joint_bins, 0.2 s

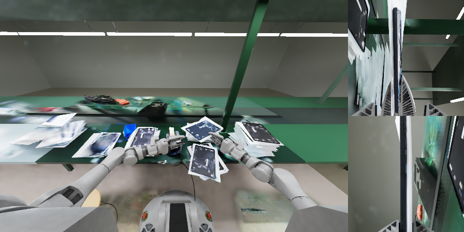R joints -81 -31 10 -83 111 -43 16, 455 -252 182, 85 52 -2, -1 -1 -100, 10. L joints 57 33 24 -76 -108 54 -21, 385 -37 191, 38 -93 0, 0 0 100, 44. Base. Camera -119 25 672, 87 0 -50, 0 -100 0

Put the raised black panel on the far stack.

127 137 128 120 128 142 117 0 128 129 128 128 128 128 127 93 128 128 128
